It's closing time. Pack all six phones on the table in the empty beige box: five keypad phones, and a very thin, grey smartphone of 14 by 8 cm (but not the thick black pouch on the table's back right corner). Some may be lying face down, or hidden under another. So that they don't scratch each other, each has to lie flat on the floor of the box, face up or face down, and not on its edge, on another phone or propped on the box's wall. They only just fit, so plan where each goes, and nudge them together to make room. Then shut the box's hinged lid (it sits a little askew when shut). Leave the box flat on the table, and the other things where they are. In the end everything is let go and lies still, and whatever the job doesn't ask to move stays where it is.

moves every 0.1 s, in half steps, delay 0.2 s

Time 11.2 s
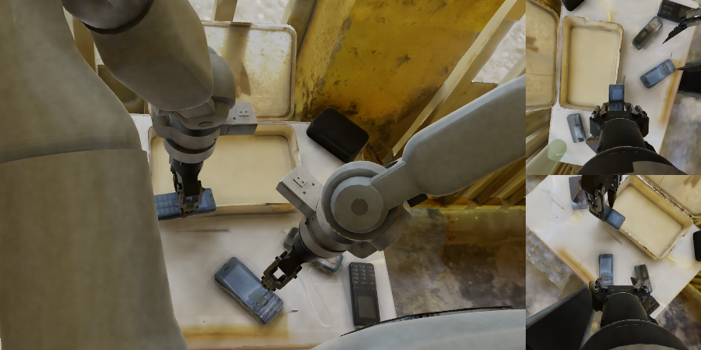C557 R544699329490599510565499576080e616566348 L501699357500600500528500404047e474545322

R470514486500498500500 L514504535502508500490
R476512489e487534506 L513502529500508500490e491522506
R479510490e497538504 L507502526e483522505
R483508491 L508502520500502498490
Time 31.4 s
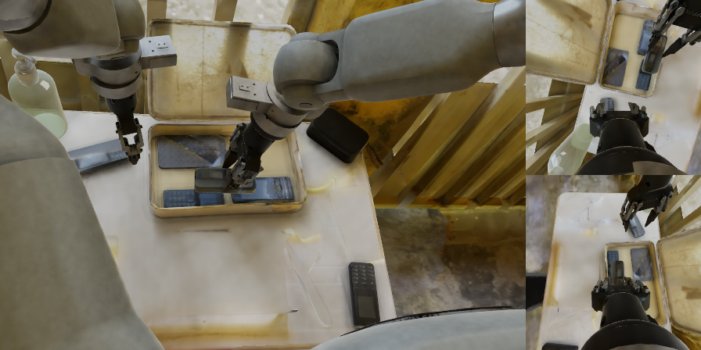C557 R517698371473596498491500600043e599565348 L474699383508600504537501407073e454559320

R470508517 L470512507501494496500
R472508519500496500490 L465514504500492498500
R479508514e493530505 L473510503500494498500
R483506513502498500490e501530504 L481506505
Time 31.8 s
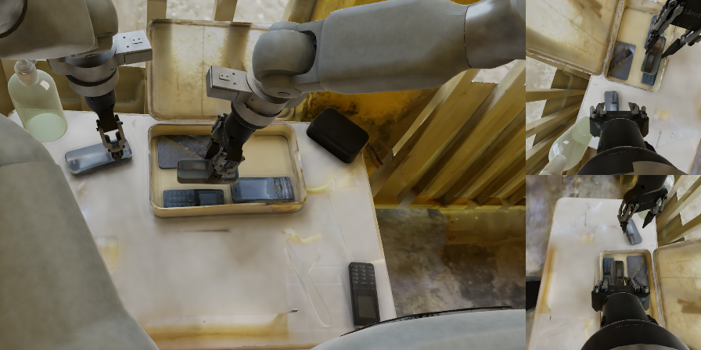C557 R510699374472596497488500599043e594569349 L467701384509599505542500409073e451561319

R483504505 L483506503500496498500
R488502508500498500490 L486506501
R489504506 L488506500
R489504504 L488504500500498500500
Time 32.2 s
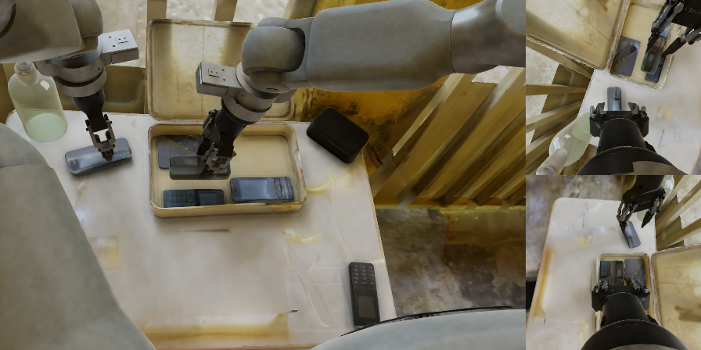C557 R507700376473596497486499599043e593574349 L463703385510599505544500410073e449563318

R489504504498498502490 L488504500
R489504504 L488506500500496498500
R491502502 L492504500
L496502499
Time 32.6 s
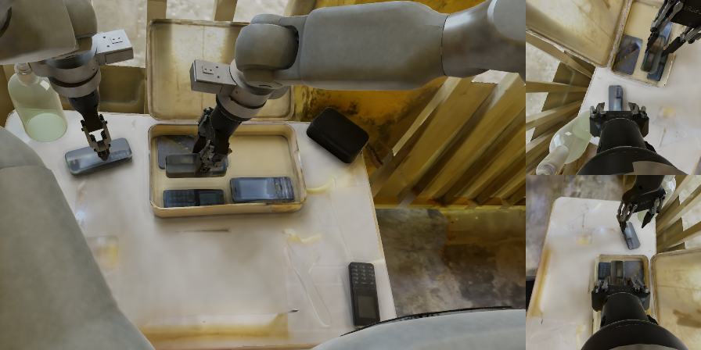C557 R505700378473596496484500599043e592577349 L461703385510599506545501411073e449564318

hold
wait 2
R500508500 L502504500500500500491
R500514502 L502510500500500500491
R500526502 L502520500500500500493
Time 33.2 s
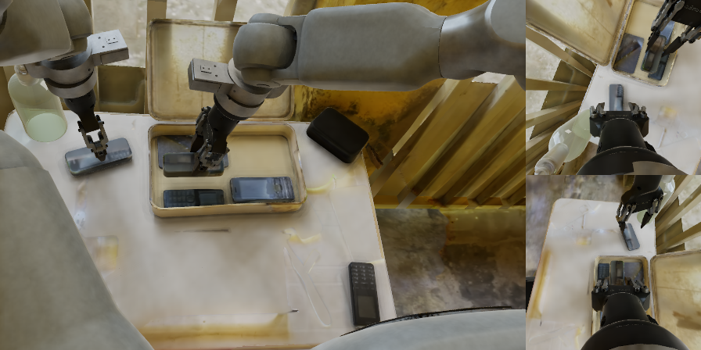C557 R504701378472596496484500599043e592579349 L460704385511599506546500411072e448565318

R498532502 L504526503
R498536498 L502530502
R498536498 L500530502
R500530500 L500524502
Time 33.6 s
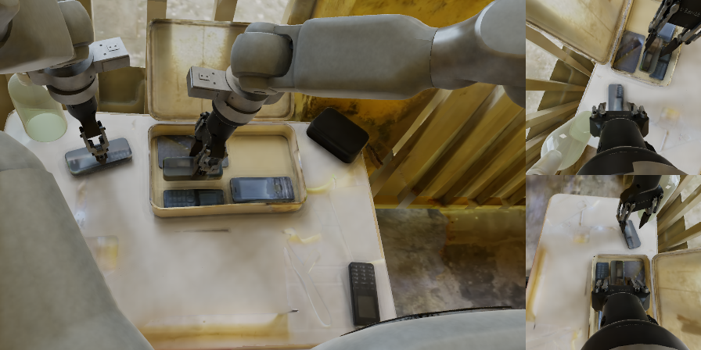C557 R504706378473596496484500599043e592584350 L460708385511599506546500411064e449567319

R500526500 L502520502
R498516500 L501512504
R498508498 L502508502
R498502500500498500514 L501502504500500500474
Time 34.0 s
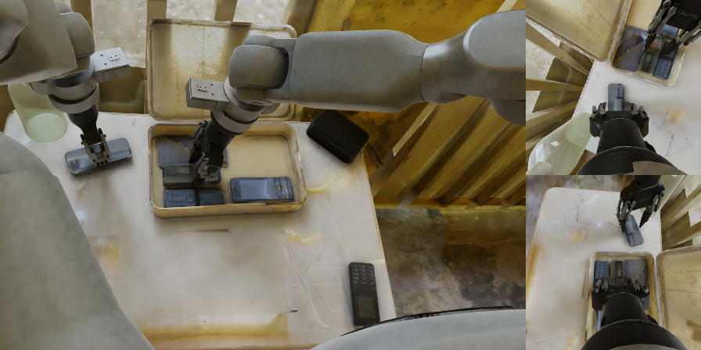C557 R504712378473596496484500599043e592589349 L460713385511599506546500411064e449571320

L502500502500500500474
L502500500500500500482
R500502498500502500494 L502500500500500500488
R500502498500500500491 L502500500500500500488
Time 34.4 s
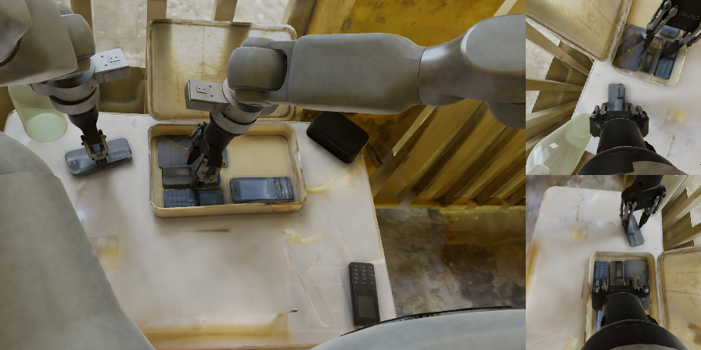C557 R504712378473596496483500599054e592591349 L460714385511599506546500411051e450572320

R500502498500500500493 L500500500500500500488
hold
hold
hold
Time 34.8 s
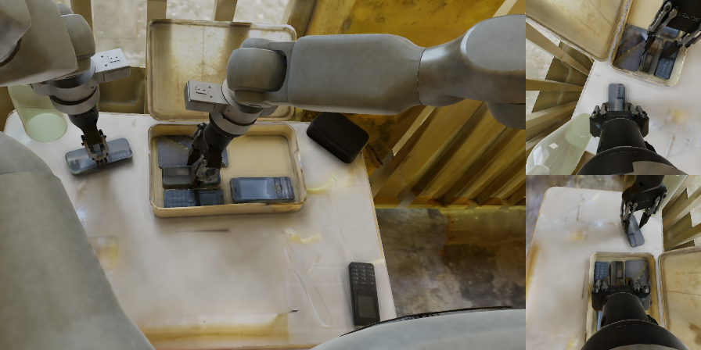C557 R503712378473596496483500599047e592591349 L460714385511599506546500411051e450571320

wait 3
R500482500 L500486500
R500464500 L500472500
R504438499500496500500 L498450502
R511426494500492500500 L494438497
R532450484502484500524e524438502 L510442502
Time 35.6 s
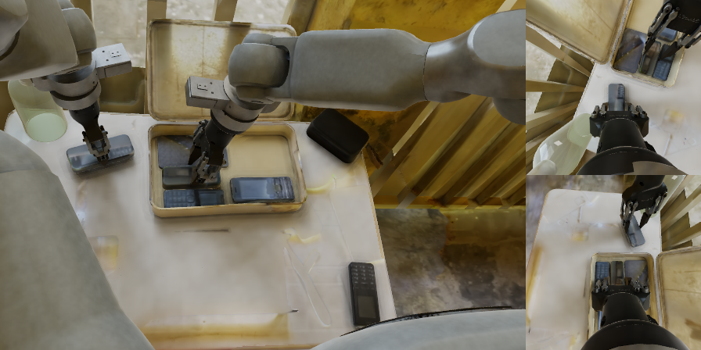C557 R504708377473596495484500599047e594588350 L461710386511599506546500411051e449569319

R550478471502476498524e529448499 L524454502500502500490
R566498463501472494517 L546478505500506500490
R562498463501470496505 L559492509500508500490
R562496465501472496500 L565500510500508500490
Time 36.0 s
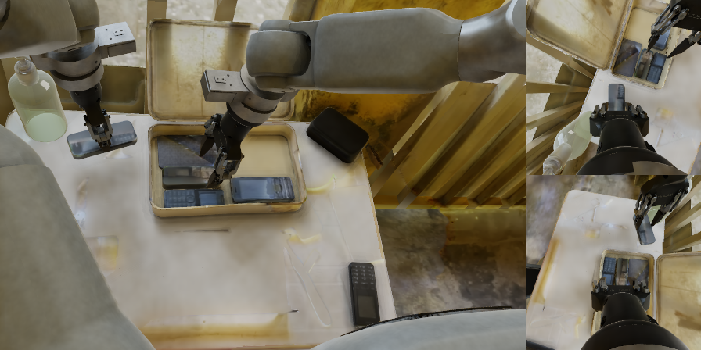C557 R511700373474596493471499596068e599577350 L464700386511599506545501411051e450562318

R564498463501472496500 L563500510500508500490
R562498463500472498500e551492497 L561500509500508500490
R562498461501472496500e555498498 L561500511500506500490
R557496458500472498500 L561502511500506500490e541500520
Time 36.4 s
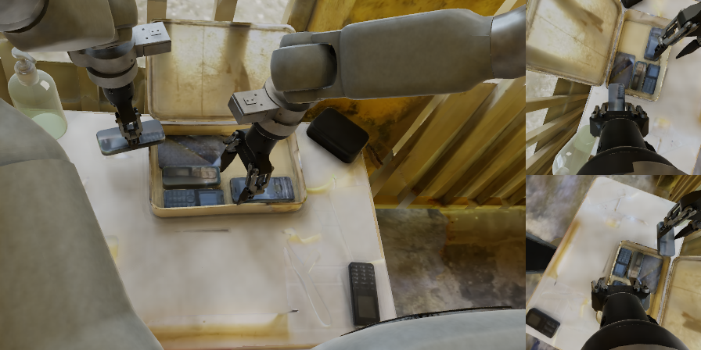C557 R524700366478597489451499587071e605572350 L477699389511599506540501408051e455561321

R555496455500472498500 L561500513500508500490e543502520
R562496463500472498500 L559500513500508502490
R564498463500472498500e544490492 L559500513500506500490
R564498463503472496500e547492490 L563500514500506500490
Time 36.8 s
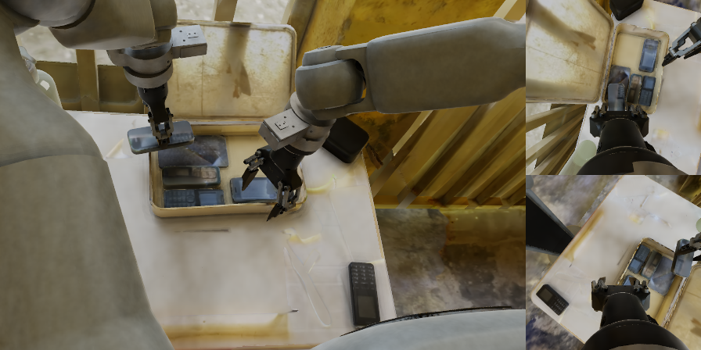C557 R535700358482597486435499576071e615570349 L490699391511599505535501406051e463561325

R558498460502472498500 L559500513500506500490
R559496458500472498500 L563498514500508500490
R562498463500474498500 L559498513500506500490
R560498464502472498500 L560500515500506500490
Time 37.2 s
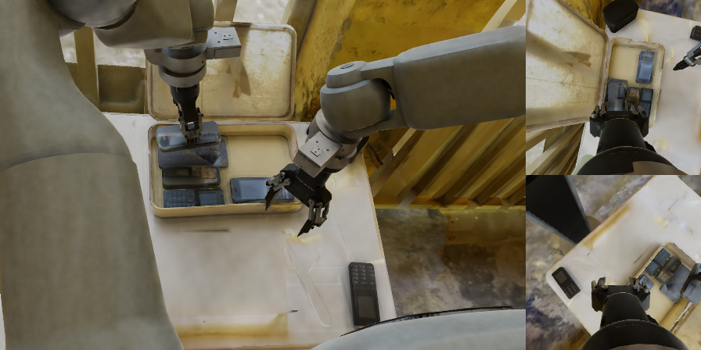C557 R548700351487598484420499561071e623567347 L503699393511599504530500405051e471563328

R560498462502472498500 L559500513500506500490e526522511
R560496462502472498500 L561498513500508500490e524522511
R562496463502472498500 L562498516500506500490
R562496463502472498500 L562500516500506500490
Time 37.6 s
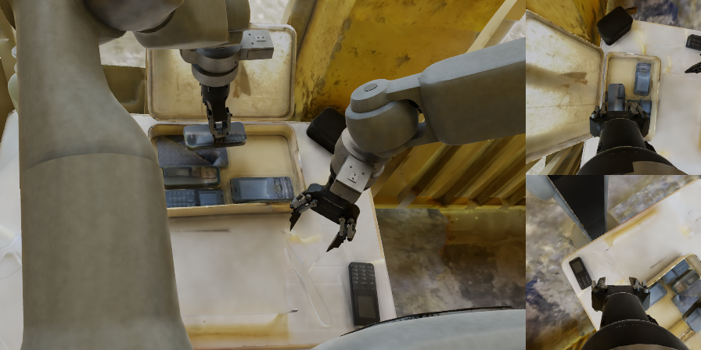C557 R560700343491598483410499543071e628563344 L515699396511599503525500403051e478566331

R562498463502472498500e538486483 L560500515500506500490
R560500462502474498500e538490483 L558504517502506500490
R556502462502476498500 L556508517502506500490e531532508
R535500476500484498500 L535508509e513528505
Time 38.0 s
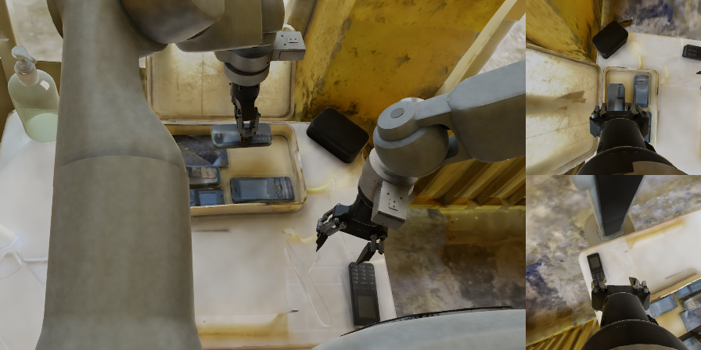C557 R572700336495599484403499524071e635559341 L528699398512599503520500402051e485570333

R530504481500488500500 L519504508500502498490
R531508487502486500500 L511500508
R530510481500488498500 L513502505
R523508488502490498500 L514502503
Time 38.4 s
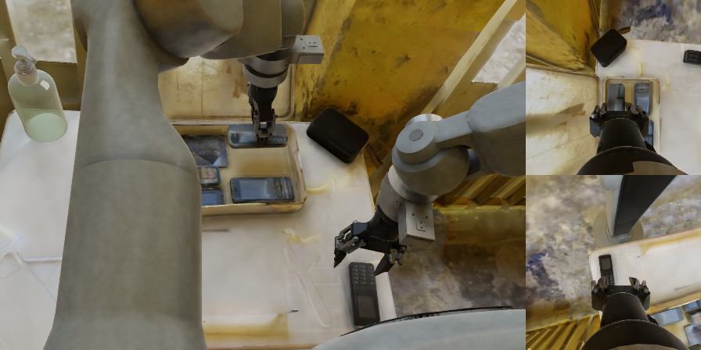C557 R580702331498599485401499511071e639558339 L535701400512599503518501402051e489574334

R518506489502492500500 L510502502
R516504491500494500500 L504500503
R513502494500494500500
R511502498
